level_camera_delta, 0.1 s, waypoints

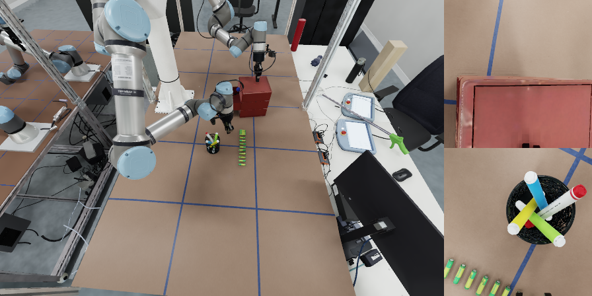R 31 850 729, 8 100 3, -37 0 93, 26. L 236 777 1108, 4 90 -43, 9 -43 -90, 8. Camera 1009, 0 82 58, 100 0 0

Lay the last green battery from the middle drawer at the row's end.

R501495528500483500499 L499499500501500500500
